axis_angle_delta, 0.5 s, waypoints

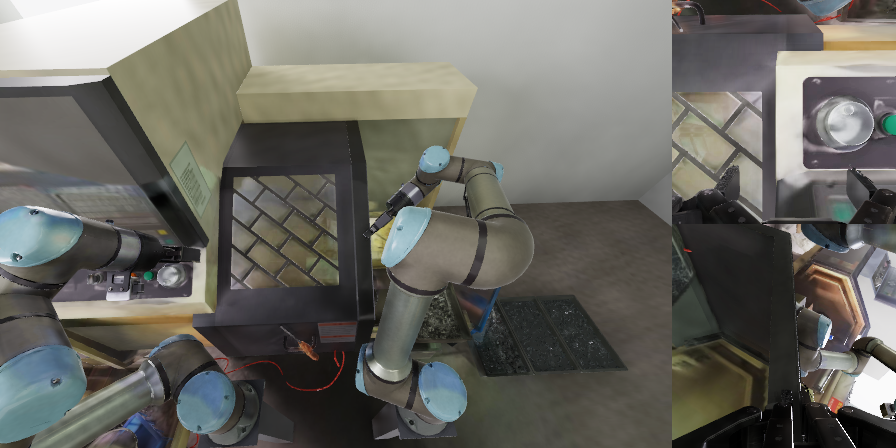R 419 -146 637, -54 76 -35, -55 -1 83, 8. L 258 340 762, 49 -2 -87, 2 100 -1, 87. Camera -108 -28 1266, 68 -2 -74, -4 -100 -1

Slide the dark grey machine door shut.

right position: 0.2 -3.0 0.1; rotation: 0.01 -0.98 -0.22 0.4; gripper: 0.0
left gripper: 8.8
